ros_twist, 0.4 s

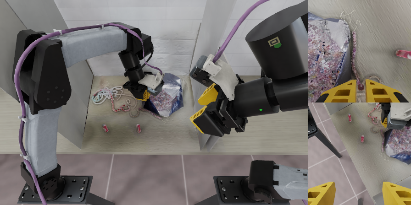R 110 -105 284, 32 60 -74, 88 -47 0, 48. L 298 30 104, -24 -28 -93, -84 55 6, 6. Camera -81 -9 549, 62 1 -78, 0 -100 -1

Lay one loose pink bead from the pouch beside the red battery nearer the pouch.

right_twist: {linear: {x: 0.000, y: 0.000, z: 0.000}, angular: {x: 0.00, y: 0.00, z: 0.00}}
right_gripper: {position: 0.049}
left_twist: {linear: {x: -0.092, y: 0.064, z: -0.017}, angular: {x: -0.06, y: 0.01, z: -0.16}}
left_gripper: {position: 0.001}
